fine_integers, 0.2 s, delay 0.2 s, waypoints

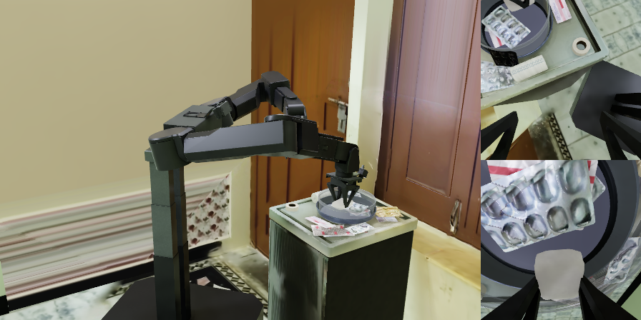R 625 -20 60, 0 -14 -99, 81 -58 8, 39. L 443 168 142, 23 -52 -82, -91 -41 1, 89. Base. Camera 790 -1680 804, -28 90 -34, 96 29 0
62483,-2013,6035,26825,13770,-984,3894,44251,16849,14154,22861,-14684,7127,8924,0,0,0

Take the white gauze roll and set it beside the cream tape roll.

62694,-2132,8025,26017,15903,2369,3372,44170,16811,14142,22894,-14768,7075,9040,0,0,2
